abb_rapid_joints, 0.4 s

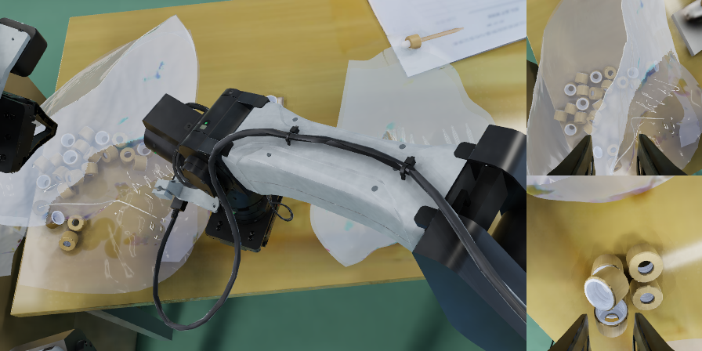R joints 57 114 84 -62 0 -16, 199 53 47, -1 -2 -100, 95 -30 -1, 29. L joints 18 67 69 -68 18 35, 258 279 210, 45 -18 -87, -35 -94 1, 29. Camera 0 1 700, 38 6 -92, 3 -100 -5
T_ROB_R: MoveAbsJ [57.0,113.6,84.0,-61.9,0.2,-15.5], vmax, fine, tool0;
T_ROB_R: g_MoveTo 29.3;
T_ROB_L: MoveAbsJ [17.9,67.4,68.6,-67.9,17.8,34.5], vmax, fine, tool0;
T_ROB_L: g_MoveTo 29.3;

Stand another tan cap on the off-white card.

T_ROB_R: MoveAbsJ [57.0,113.8,81.3,-58.6,0.4,-14.5], vmax, fine, tool0;
T_ROB_R: g_MoveTo 28.9;
T_ROB_L: g_MoveTo 28.3;
